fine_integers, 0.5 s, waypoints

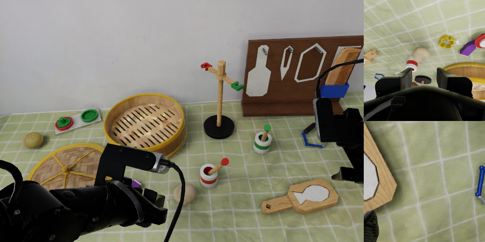R 354 -278 83, 33 6 -94, 94 -16 32, 84. L 252 106 124, 51 -38 -77, 42 89 -16, 41. Camera 18 20 539, 71 4 -70, -1 -100 -7
35440,-27761,8280,22246,19197,4399,8359,25203,10552,12382,4692,24450,-3862,4067

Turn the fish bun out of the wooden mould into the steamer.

31067,-25161,6712,20055,25558,1317,8402,25209,10559,12379,4681,24459,-3867,3969
